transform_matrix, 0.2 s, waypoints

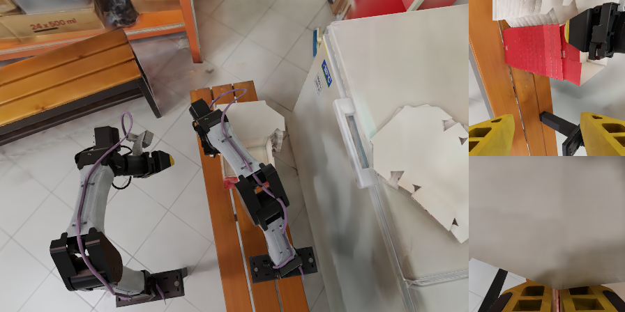R 402 -74 262, 6 -8 -99, -4 -100 8, 2. L 348 97 348, 9 -74 -66, -6 -67 74, 50. Camera 75 -68 1222, 29 -5 -96, -16 -99 0
right matrix: 0.997 -0.040 0.064 0.402 -0.034 -0.996 -0.079 -0.074 0.067 0.076 -0.995 0.262; gripper: 0.002
left matrix: 0.995 -0.056 0.088 0.348 0.029 -0.668 -0.744 0.097 0.100 0.742 -0.663 0.348; gripper: 0.050

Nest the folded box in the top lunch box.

right matrix: 0.997 -0.048 0.061 0.404 -0.041 -0.994 -0.105 -0.075 0.066 0.102 -0.993 0.256; gripper: 0.001
left matrix: 0.994 -0.055 0.089 0.348 0.030 -0.668 -0.744 0.097 0.100 0.743 -0.662 0.348
